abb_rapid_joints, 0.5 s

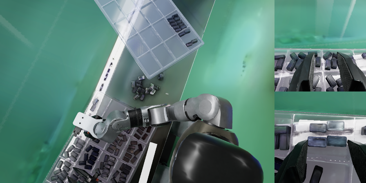R joints -53 10 14 31 54 48 -57, 362 25 42, 56 4 -82, -3 -100 -7, 53. L joints -5 15 15 -28 -12 42 -18, 331 189 120, 94 -17 -30, -16 -99 4, 29. Camera 169 2 881, 8 -20 -98, -93 -36 0
T_ROB_R: MoveAbsJ [-52.8,9.6,14.0,30.9,54.2,47.6,-57.5], vmax, fine, tool0;
T_ROB_R: g_MoveTo 52.7;
T_ROB_L: MoveAbsJ [-4.5,14.5,15.4,-28.4,-11.8,42.4,-18.2], vmax, fine, tool0;
T_ROB_L: g_MoveTo 29.0;

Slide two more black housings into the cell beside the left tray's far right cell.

T_ROB_R: MoveAbsJ [-52.9,9.3,15.4,35.2,52.1,44.2,-53.5], vmax, fine, tool0;
T_ROB_R: g_MoveTo 46.5;
T_ROB_L: g_MoveTo 28.3;
